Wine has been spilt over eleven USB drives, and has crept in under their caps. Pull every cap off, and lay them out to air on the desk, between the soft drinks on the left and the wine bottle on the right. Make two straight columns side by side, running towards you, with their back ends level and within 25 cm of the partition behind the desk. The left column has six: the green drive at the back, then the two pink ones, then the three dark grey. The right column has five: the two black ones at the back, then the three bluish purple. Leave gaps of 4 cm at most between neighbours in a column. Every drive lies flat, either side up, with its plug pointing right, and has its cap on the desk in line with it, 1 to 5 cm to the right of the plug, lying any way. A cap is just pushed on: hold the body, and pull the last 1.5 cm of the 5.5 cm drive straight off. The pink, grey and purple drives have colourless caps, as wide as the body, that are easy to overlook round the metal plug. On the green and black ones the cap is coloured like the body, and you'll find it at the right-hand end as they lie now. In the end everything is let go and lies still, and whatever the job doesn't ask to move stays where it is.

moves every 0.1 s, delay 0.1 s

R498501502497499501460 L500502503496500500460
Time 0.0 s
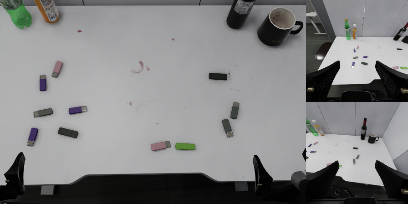C568 R564651286487546588599502513100 L420648285501550587600496501100

R496503504494497502460 L500504505492500501460
R492505508488495504460 L501507510487500501460
R489506510485494506476 L501507514483500502477
R486505513481494508489 L501509518480501502490
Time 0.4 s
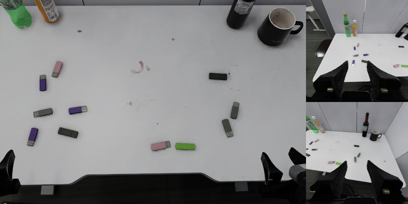C568 R563653288484553583599505516049 L420650287501558581600497501048

R484505514479494509500 L502510520478502501500
R482506516478495509500 L503512522477502501500
R481507517477496508500 L502512524476502502500
R479508519477497507500 L501514526476501502500
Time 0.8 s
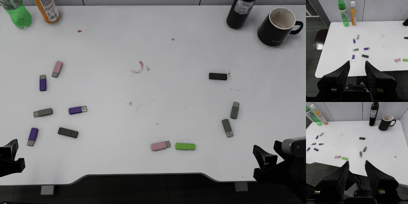C568 R558657292473570566596519520043 L421655294501577564600499500042

R480509522477499506500 L501515528476501502500
R480510525478501504500 L501517532477502502500
R479510527478502504500 L502519535477502502500
R483505520486502504500 L501513525484502502500
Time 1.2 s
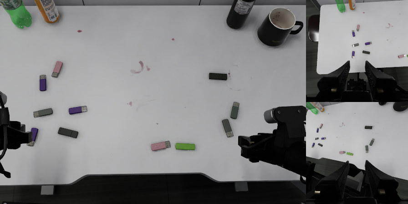C568 R551661299467584543595529515043 L422660304500592540600501498042

R484505520488503503500 L501514525486502501500
R481506521487504503500 L501516529486503501500
R480507523486505503500 L502517533486503501500
R478509524486506503500 L502520535486503501500
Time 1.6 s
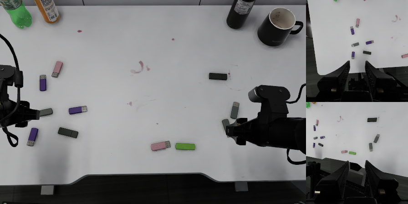C568 R546665305466590528594533507043 L422666314499597523600502496042

R477510525487507503500 L502520535488503501500
R475511526486507502500 L502520537488503501500
R482506520491506502500 L502514525492502501500
R481508522492507502500 L502514525493502500500
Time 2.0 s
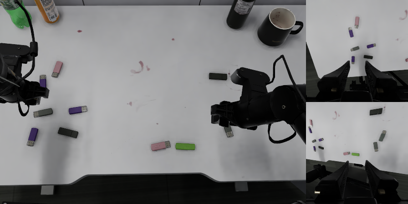C568 R539670312467593515594534494043 L423674326498599511600502493042

R477510524490508502500 L501516528493503500500
R472513530488510502500 L502520535493504500500
R479509522492508502500 L502515525495503500500
R479509522493508502500 L502515524496502500500
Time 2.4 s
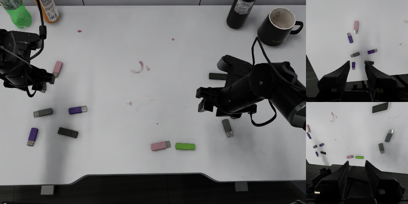C568 R533674320467594507592534482043 L423679336498600504599502490042

R477511525492509502500 L502516528496502500500
R472514530491511502500 L502519534496503500500
R478511523493509502500 L502515525497502500500
R478511522493509502500 L502515525498502500500
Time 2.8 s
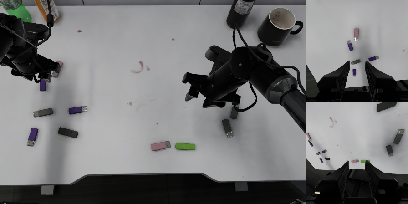C568 R526679328467594502590532470043 L424685346498600501599502488042

R475511525493510502500 L502516529498503500500
R471513529493512502500 L502519534498503500500
R478511522494510502500 L501515525498503500500
R478511521495510502500 L501515523
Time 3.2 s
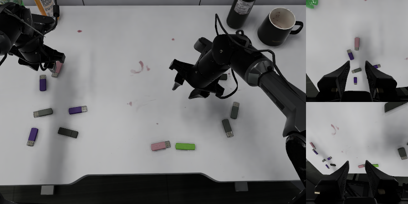C568 R518684337466594500585531458043 L424691356498600501599502486042

R476512525495511503500 L502516526500503500500
R472514529494513503500 L502519530
R478511522495510503500 L502515522
R478511521496510503500 L501514517500502500500
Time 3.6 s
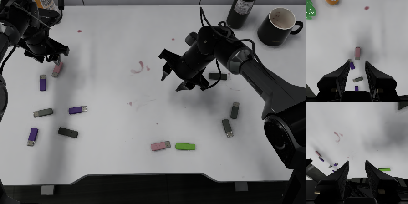C568 R511689345464593499579530446043 L425696366498600501599502484042

R475511524496511503500 L501514514
R471513528496512504500 L501515516
R478510521496510503500 L501512512500502500500
R479510519496509503500 L501511506
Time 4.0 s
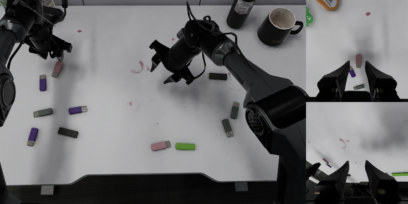C568 R504694354461592501571530436043 L425701371498600502598502483042

R480509519497509504500 L500510502
R480509519497509504500 L500510501499501500500
R482508516497508503500 L500510501
R485506513498506503500 L500508501
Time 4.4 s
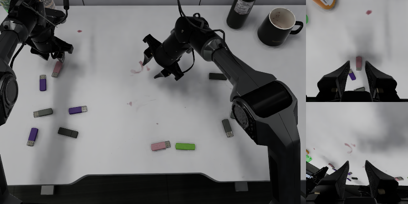C568 R499698360459591502563530429043 L425704371498600501598502482042

R487504510498505503500 L500506501
R489502508498504502500 L501504501
R491502507499503502500 L501503500
R492501506499503502500 L500503500
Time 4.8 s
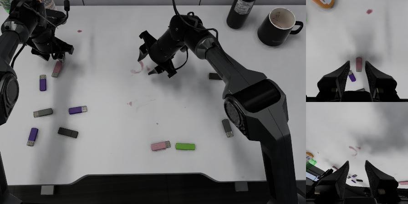C568 R495700364457590504558531425043 L425705371498600501598502482042

R492502505499503502500 L500503500
R492502506499503502500 L500503500
R492501505499502502500 L500503500
R494500503 L500503500
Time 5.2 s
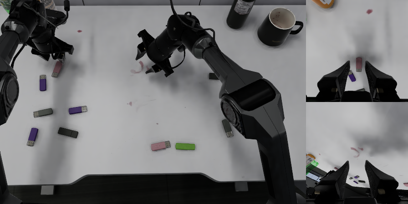C568 R493702366456590504556531423043 L425705371498600501598502481042

R496498501 L500503500
R497498500
R497498499
R497498499
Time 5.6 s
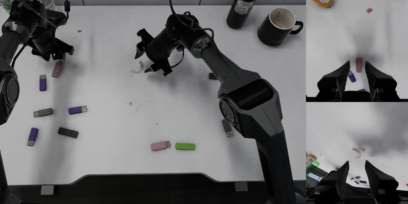C568 R493702367455589505555531422043 L425706371498600501598502481042

R497498499
R498498500
R498498500
R498498499
R498498499
R498498499
R498498499
R498498499
R498498499 L502504496
R498498499 L503508493
R498498499 L503507493
R498498499 L503504497
R498498500 L502503500
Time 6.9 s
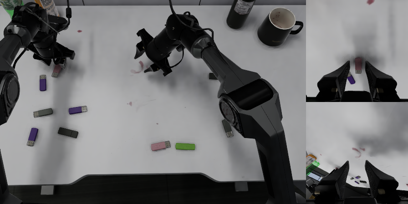C568 R493702366455589505555531422043 L425709369498600499598502481042

R498498500 L502504501
L501505500
L501506500
L501507499
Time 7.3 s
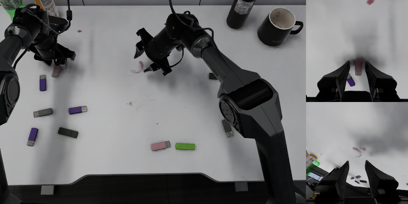C568 R492701367455589504555531422043 L425710370498600501598502481042

L501506498499500500490
L501504498499500500490
L501501499499500500487
L501498499499499499491
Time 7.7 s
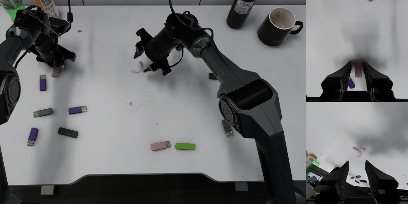C568 R492701366455589504555531422043 L425712370498600501598502481030

L501498499499499499481
L501498499499499500485
L502499500500500500490
L502499500500500500490
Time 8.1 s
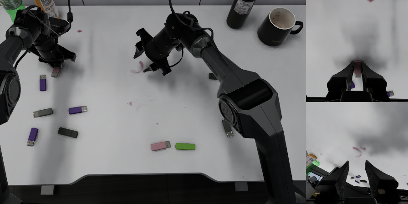C568 R492701366455589504555531422043 L425712370498600501598502481019

L501498500500500500490
L501498499
L501499499
L501499499
L501499499
L501499499
L501499499
L501499499
L501499499
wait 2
L501486500
L501473500
L503467501500496499490
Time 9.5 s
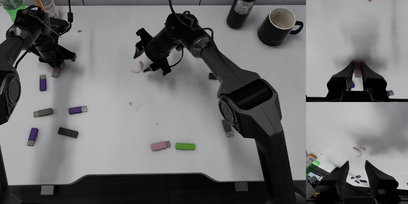C568 R492701366455589504555531422043 L426711369498600500598502480019

L506465502501493499490
L510475501501486499490
L515484500500482498490
L518491499500478498490
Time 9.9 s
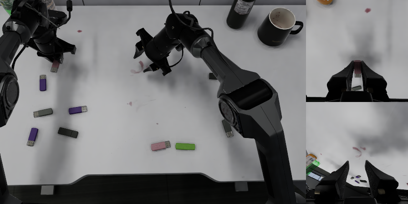C568 R492701366455589504555531422043 L427703369498600499599502489019

L520493499500476498490
L520494500501474498490
L521494500501474497490
L520494500501474497490
